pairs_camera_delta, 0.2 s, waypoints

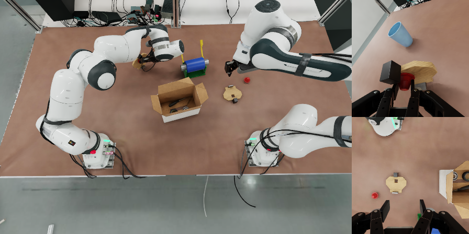R 309 -229 825, 7 35 94, -97 24 -2, 65. L -236 -392 1123, -77 2 64, 59 -36 72, 29. Camera 1051, -1 -30 -95

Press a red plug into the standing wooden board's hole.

R: position x=+0 y=+0 z=+0 rotation rx=+0.0 ry=+0.1 rz=+0.0 grip=-1 | L: position x=+0 y=-1 z=+1 rotation rx=+0.5 ry=-0.4 rz=+0.0 grip=-29
